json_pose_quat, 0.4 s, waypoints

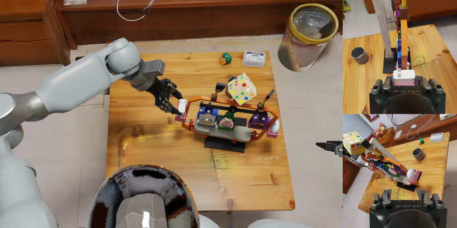R 329 -470 319, 47 64 -61, 31 -77 -56, 59. L 493 -63 225, -8 -58 -81, -99 17 -2, 49. Camera -64 -32 1318, 44 0 -90, 0 -100 0
{"right": {"position": [0.329, -0.470, 0.319], "rotation": [0.334, -0.895, -0.066, -0.287], "gripper": 0.059}, "left": {"position": [0.493, -0.063, 0.225], "rotation": [0.229, 0.611, -0.729, 0.207], "gripper": 0.049}}

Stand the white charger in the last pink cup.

{"right": {"rotation": [0.334, -0.895, -0.065, -0.287], "gripper": 0.060}, "left": {"position": [0.492, -0.063, 0.226], "gripper": 0.064}}
